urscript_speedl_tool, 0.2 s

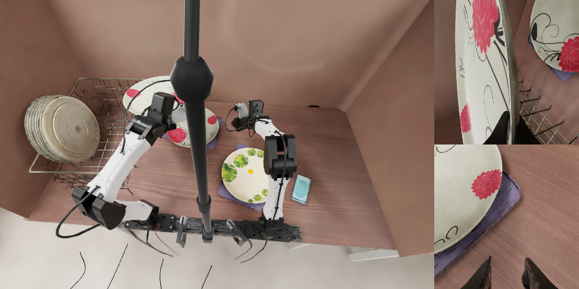R 114 851 688, -45 70 55, 85 15 51, 20. L -187 623 550, -11 58 81, 25 80 -54, 3. Camera 964, 2 84 54, 100 -2 0

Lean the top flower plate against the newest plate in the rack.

speedl(in_tool([0.000, 0.000, 0.000, 0.00, 0.00, 0.00]), a=5) # right
rq_move(203) # right
speedl(in_tool([-0.080, -0.039, -0.007, 0.02, -0.52, -0.50]), a=5) # left
rq_move(255) # left
